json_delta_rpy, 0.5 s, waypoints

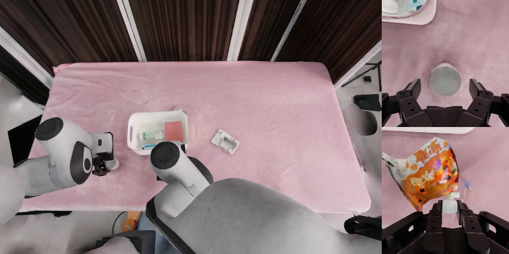R 272 31 86, 0 0 -100, 12 -99 0, 20. L 345 308 86, 0 -3 -100, -99 -16 0, 72. Camera 146 -40 862, 40 2 -92, -1 -100 -3

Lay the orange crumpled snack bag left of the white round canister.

{"right": {"position": {"x": -8.9, "y": 57.9, "z": 78.2}, "rotation": {"roll": 18.7, "pitch": 5.3, "yaw": -13.0}, "grip": 0.00}, "left": {"position": {"x": -7.9, "y": -32.9, "z": 75.0}, "rotation": {"roll": -17.3, "pitch": 13.0, "yaw": 33.6}, "grip": 0.74}}
